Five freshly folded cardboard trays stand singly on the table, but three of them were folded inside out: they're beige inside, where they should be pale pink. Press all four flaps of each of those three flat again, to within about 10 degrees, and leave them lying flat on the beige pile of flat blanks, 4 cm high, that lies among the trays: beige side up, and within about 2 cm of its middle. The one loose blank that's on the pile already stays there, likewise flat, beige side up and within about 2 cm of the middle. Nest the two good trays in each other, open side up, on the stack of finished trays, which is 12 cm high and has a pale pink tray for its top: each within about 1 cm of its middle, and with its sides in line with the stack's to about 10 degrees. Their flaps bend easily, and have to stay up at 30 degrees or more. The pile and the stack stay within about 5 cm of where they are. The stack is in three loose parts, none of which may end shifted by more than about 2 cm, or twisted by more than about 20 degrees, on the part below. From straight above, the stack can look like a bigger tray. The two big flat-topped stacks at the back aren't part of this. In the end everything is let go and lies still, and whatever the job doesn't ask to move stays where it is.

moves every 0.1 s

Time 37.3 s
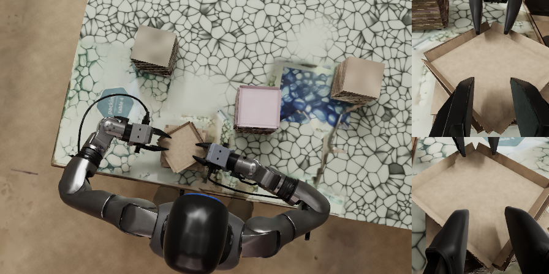C585 R496786266412538529531501595030e573759228 L480784270590538480479499402029e425749241

R509514498 L493515501
R510514498 L492517500
R510515497 L491518500
R511517497498500497500 L490518499
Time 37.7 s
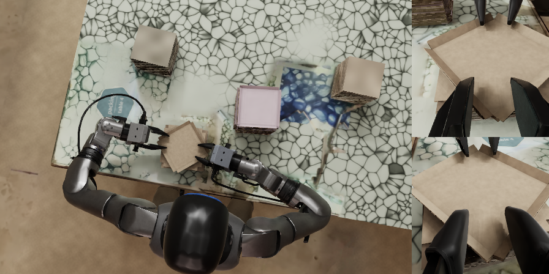C585 R497787266411534529531499595030e574759226 L478787272592535481479502402030e427753241

R512519497497501496500 L490517498498501503500
R512520497497501496500 L491516497497501504500
R511522497497502495500 L492517496497500504500
R511525497496502495500 L494518496497500503500
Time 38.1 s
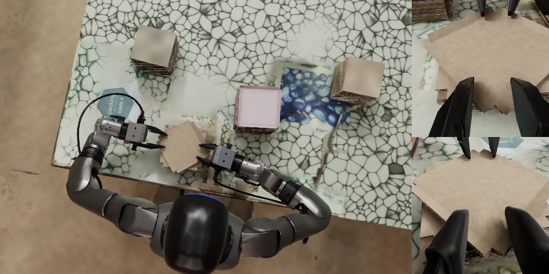C585 R498788265410531529530498595030e574760224 L477789272592535481478503402030e428755241

R510523496495501494500 L495516495497500504500
R509522496495501494500 L495514494496500505500
R509522496494502493500 L495514494496499505500
R509522497494502493500 L495514494496499505500
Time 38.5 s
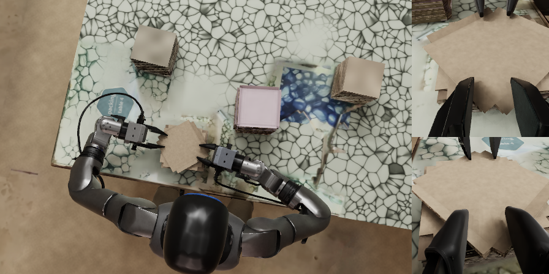C585 R498788265409530529529497596030e574760224 L477789272592534480477504403030e429756242

R509522496494502493500 L495514494496499505500
R509522496494502493500 L495514494495499505500
R509521496494502493500 L495514494495499505500
R509521496494502493500 L495514494495499505500
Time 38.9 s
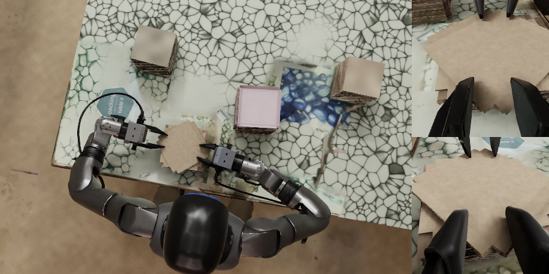C585 R498789265409531529529497596031e574760224 L477789272592534480477505403030e429756242

R509520496494502494500 L495514494495499505500
R508522496494502494500 L495514494495499506500
R508524496494502494500 L495514494495499506500
R508523496494502494500 L495514494495499505500
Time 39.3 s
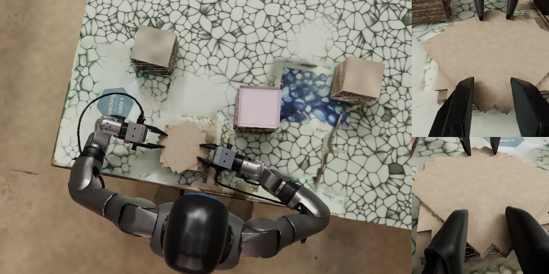C585 R498789265409531529529497596031e574760224 L477789272592534480477505403030e429756242

R509522496494502494500 L495514494495499505500
R509521496494502493500 L495514494495499506500
R508521496494502493500 L495514494495499506500
R508521496494502493500 L495514494495499505500
R509521496494502493500 L495514494495499505500
R508521496494502493500 L495514494495499505500
R508521496494502493500 L495514494495499505500
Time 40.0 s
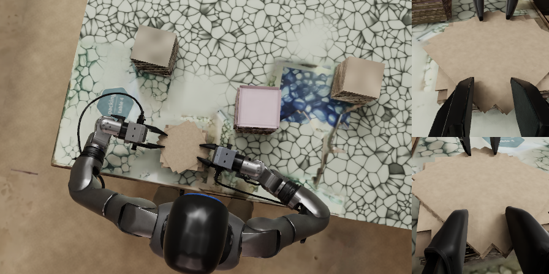C585 R498789265409530529529497596031e574760224 L477789272592534480477505403030e428755242

R510506495494502493540 L494498494495499506540
R511490494494502493540 L493483494495499506540
R521483485493501495538 L482475487495501503537
R525475480496500500519 L477469490499501497518
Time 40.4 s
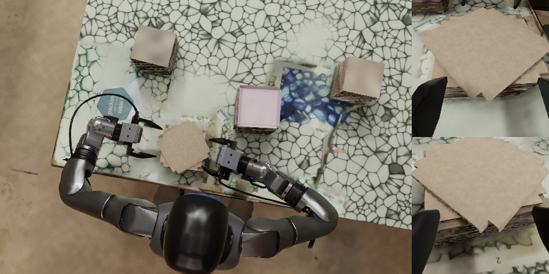C585 R505787263413540529532499595078e578754222 L471785270590540480479497402077e425749240

R526474481499500503507 L470475492501500498506
R523477482499499503500 L470479493
R512484489500500504500 L481488497
R504490495500500503500 L492494500
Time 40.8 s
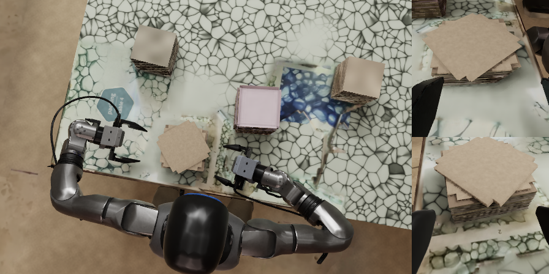C585 R513781258413539529531499595081e582742215 L462779268590538480479499402080e423743237

R499496499
R501500499
hold
hold
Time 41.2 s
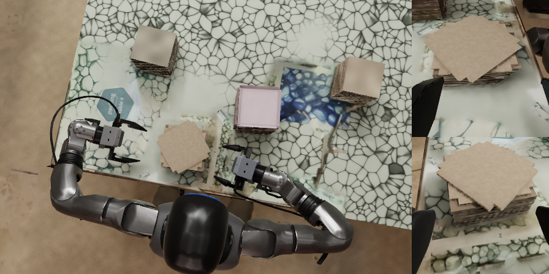C585 R513780258412538529531499595081e582742215 L462778268590538480479499402080e423743237

hold
hold
hold
hold
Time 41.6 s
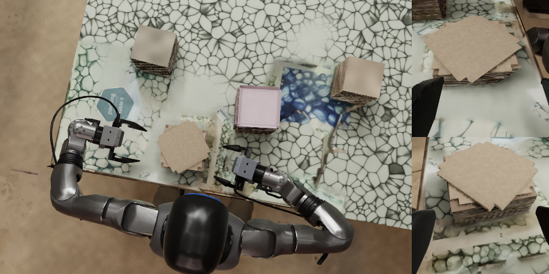C585 R513780258412538529532500595081e582742215 L462778268590538480478499402080e423743237

hold
hold
hold
hold
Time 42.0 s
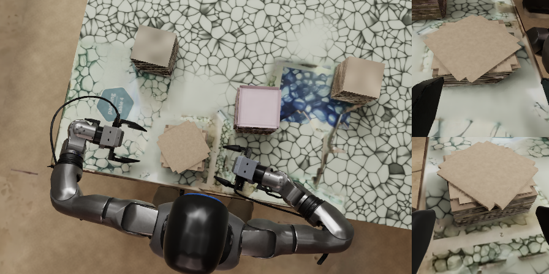C585 R513781258412538529532500595081e582742215 L462778268590538480478499402080e423743237

hold
hold
hold
hold
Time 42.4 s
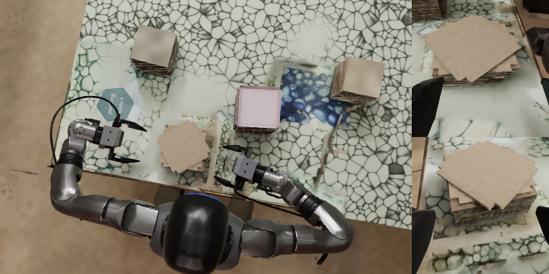C585 R513781258412538529532500595081e582742215 L462778268590538480478499402080e423743237

done
